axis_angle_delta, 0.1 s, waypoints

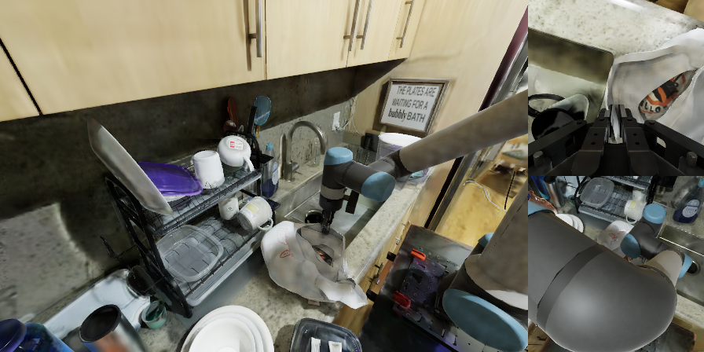R 414 47 241, -1 1 -100, -21 98 1, 8. Camera 207 602 800, 57 -64 -51, -75 -66 -3

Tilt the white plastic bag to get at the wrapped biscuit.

position: -0.1 0.1 0.2; rotation: -0.85 -0.53 0.03 0.5; gripper: 0.0
